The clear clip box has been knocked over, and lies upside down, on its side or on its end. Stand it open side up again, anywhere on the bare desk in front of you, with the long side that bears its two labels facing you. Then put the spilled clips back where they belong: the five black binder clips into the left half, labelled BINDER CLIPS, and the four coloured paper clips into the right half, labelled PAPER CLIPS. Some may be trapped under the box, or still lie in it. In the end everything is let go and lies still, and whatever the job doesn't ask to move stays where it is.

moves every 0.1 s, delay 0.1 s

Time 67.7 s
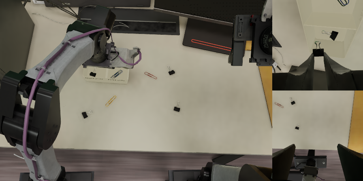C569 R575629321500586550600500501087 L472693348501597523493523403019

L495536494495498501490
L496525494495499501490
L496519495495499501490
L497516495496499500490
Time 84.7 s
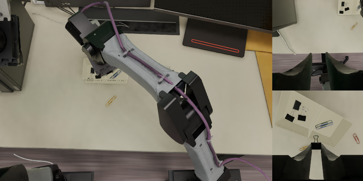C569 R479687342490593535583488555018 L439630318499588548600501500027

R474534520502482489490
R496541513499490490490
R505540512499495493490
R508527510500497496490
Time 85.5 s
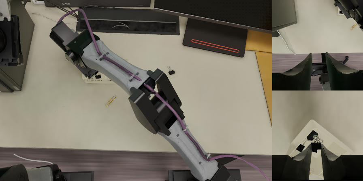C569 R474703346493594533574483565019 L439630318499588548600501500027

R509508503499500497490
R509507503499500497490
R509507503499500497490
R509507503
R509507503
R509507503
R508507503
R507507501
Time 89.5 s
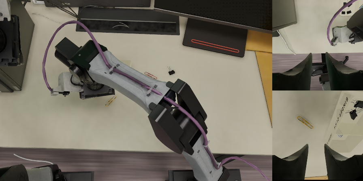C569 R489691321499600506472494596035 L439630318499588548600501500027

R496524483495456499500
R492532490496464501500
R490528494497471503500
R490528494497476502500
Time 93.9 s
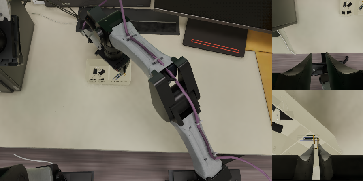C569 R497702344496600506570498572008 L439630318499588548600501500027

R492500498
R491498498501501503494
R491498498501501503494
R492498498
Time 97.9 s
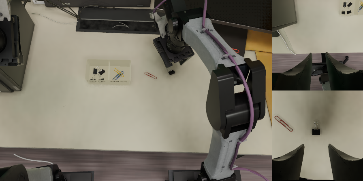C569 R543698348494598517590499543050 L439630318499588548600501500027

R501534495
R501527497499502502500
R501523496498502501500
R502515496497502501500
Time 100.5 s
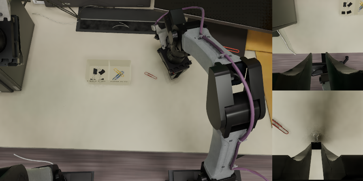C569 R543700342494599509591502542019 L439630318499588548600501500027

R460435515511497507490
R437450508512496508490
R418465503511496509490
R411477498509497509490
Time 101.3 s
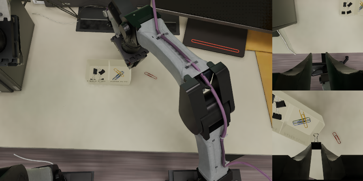C569 R498688344482597518586506551019 L439630318499588548600501500027

R421494498505501506490
R442509500503502503490
R463525501501503500490
R485532502500503498490
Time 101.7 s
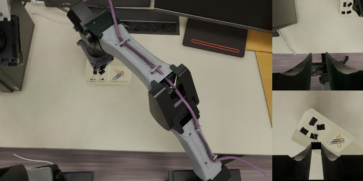C569 R477694342479596518585508553019 L439630318499588548600501500027

R495532503
R498521503
R502515498
R502508497
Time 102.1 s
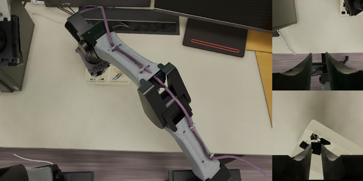C569 R475702344479596520586508550018 L439630318499588548600501500027

R503508497
R503508497
R503508497
R503508497
R503508497
R503508497
R503508497
R503505497499500497514
R503501497499500497509
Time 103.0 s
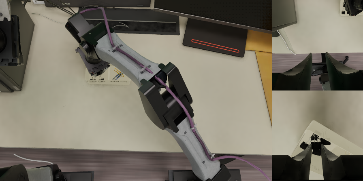C569 R475702344479596520586509550019 L439630318499588548600501500027

R503494498500500498507
R501485502
R499468505504499502500
R497456507505499504500
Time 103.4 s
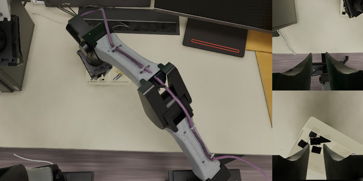C569 R478702341483597515586507550028 L439630318499588548600501500027

R504445510507497505500
R512437511508495505500
R534444509506489502500
R551449513505484501500
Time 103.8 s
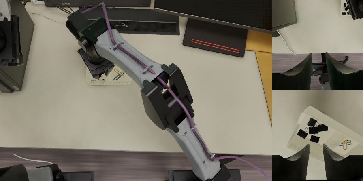C569 R482695340485598513585506552028 L439630318499588548600501500027

R569461511502479497506
R576474507499476494506
R576483503497473493507
R574484501497472493500
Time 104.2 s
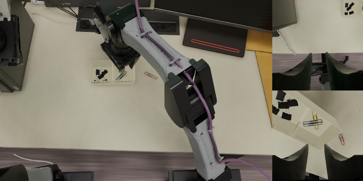C569 R508691341492600505576503565034 L439630318499588548600501500027

R558497502499473495500
R544511503500474496500
R525525504502478497500
R511531503502482498500
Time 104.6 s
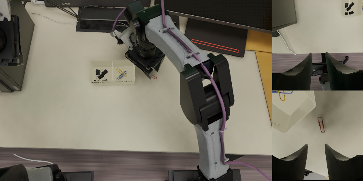C569 R525698340499600496562504579035 L439630318499588548600501500027

R504527503502486499500
R502526502501489498500
R502523501500492498500
R501520500500493498500
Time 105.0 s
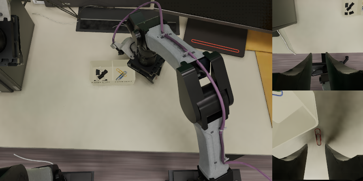C569 R526706340500600498554502584035 L439630318499588548600501500027

R501512500500494498500
R501510499499495499500
R501510500499496500500
R501510500499496500500
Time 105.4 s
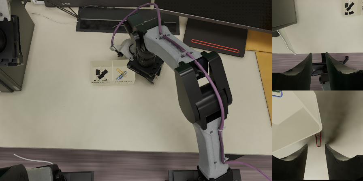C569 R526706340501600498553501585035 L439630318499588548600501500027

R501510500499496500500
R501510500499496500500
R500510500499496500500
R500510500499497500500
R500510500499497500500
R500510500499497500500
R500508500499497500487
R500507500499497500487
R500507499499497500470
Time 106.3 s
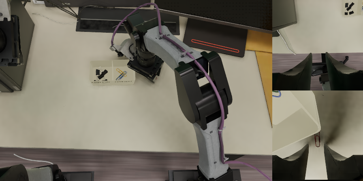C569 R526706341502600499552500585024 L439630318499588548600501500027

R499507498498497501477
R499507497498497501491
R499507497498497501494
R499507497498497501494
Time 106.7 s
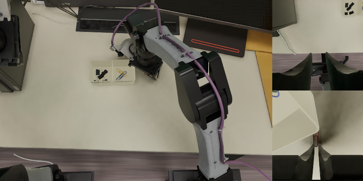C569 R527706340503600498552500586008 L439630318499588548600501500027

R499507497498497501494
R499495497498498501494
R499483497498499501494
R496465499499500502494
R492448507503502504494
R469446512508507507494
R450449511510511509494
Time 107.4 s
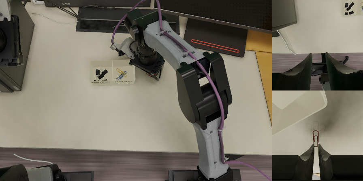C569 R526696339504600494554503584008 L439630318499588548600501500027

R431462507511514510494
R423478502509516509494
R440506497503515505494
R458525497500514503494
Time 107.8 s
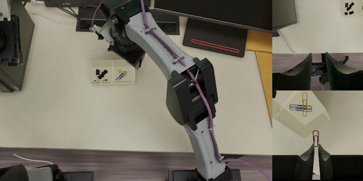C569 R504689342497600505563498578008 L439630318499588548600501500027

R480531499498510501494
R490529503499506501494
R496520502500503501494
R500517500
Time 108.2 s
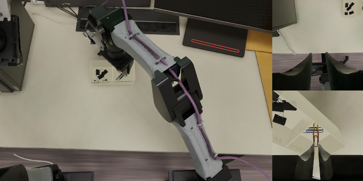C569 R501700342499600503569499572008 L439630318499588548600501500027

R500510500
R500504500
hold
R499499501
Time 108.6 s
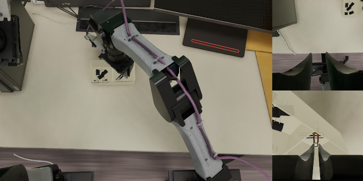C569 R501702341499600502569499572008 L439630318499588548600501500027

R499499501
R499499501
R498498502
R498498502
R498498502
R498498502
R498498502
R498498502
R498498502
R499498502
R499498502
R498498501
R498498501
R498498502
R499498501
R498498501
R499498501
R499497501
R499498501
R499498501
R499497501
R499497501
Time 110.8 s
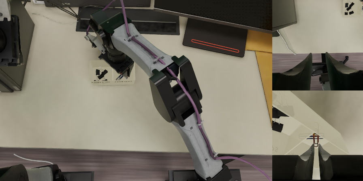C569 R501703341499600502569499572008 L439630318499588548600501500027

R499497501
R499497501501500502514
R498496501501500502512
R497487501501500501509
R495477501
R493463503503500503500
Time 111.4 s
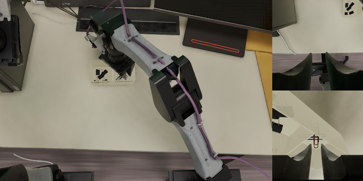C569 R502702340501600500570499572019 L439630318499588548600501500027

R491454506505500505500
R493443502510503509507
R495434499514507513507
R500430490518513516517
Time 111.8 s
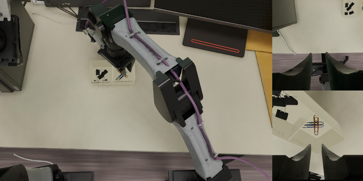C569 R501692341497600505572499570025 L439630318499588548600501500027

R503430486521517519513
R506442482518518517516
R507455482514517513509
R505469485510514509509
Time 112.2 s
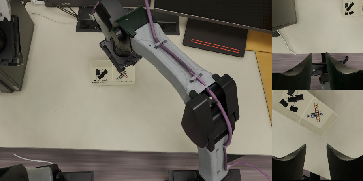C569 R502674337482595527582500557046 L439630318499588548600501500027

R504476489508511507500
R502481494506507505500
R501482497505504503500
R500484499505502502500
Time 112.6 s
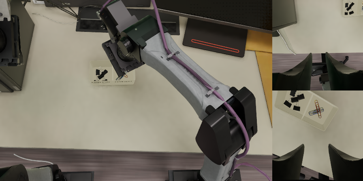C569 R503672334481593531587502549050 L439630318499588548600501500027

R500484500505501502500
R500484500505500502500
R500484499505500502500
R500484499505500502500
R500484499505500502500
R500484499505500502500
R500484500505500502500
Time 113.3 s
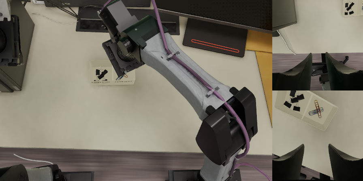C569 R503672334481593531588501548050 L439630318499588548600501500027

R500486500505500502500
R500491500503500501500
R500496500
R500497500
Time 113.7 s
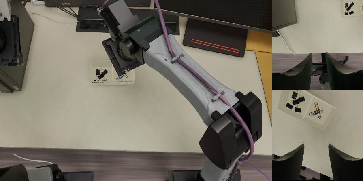C569 R503669334480592535588501548050 L439630318499588548600501500027

R500497500
R500497500
R500497500
R500497500
R500497500
R500497500
R500497500
R500497500
R500497500
R500497500
R500497500
R499497500
R499498500
hold
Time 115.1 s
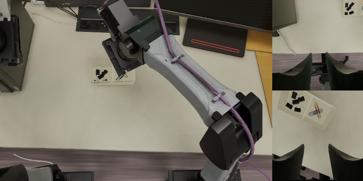C569 R503669334480592535587501548050 L439630318499588548600501500027

hold
hold
hold
hold
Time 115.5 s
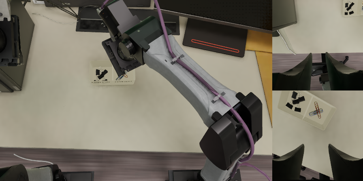C569 R503669334480592535587501548050 L439630318499588548600501500027

hold
hold
hold
hold
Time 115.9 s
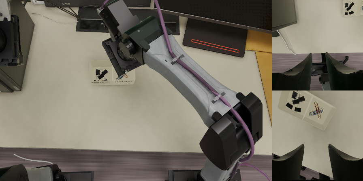C569 R503669334480592535587501548050 L439630318499588548600501500027

hold
hold
hold
hold
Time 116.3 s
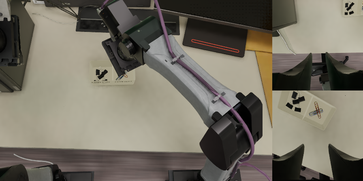C569 R503669334480592535587501548050 L439630318499588548600501500027

done
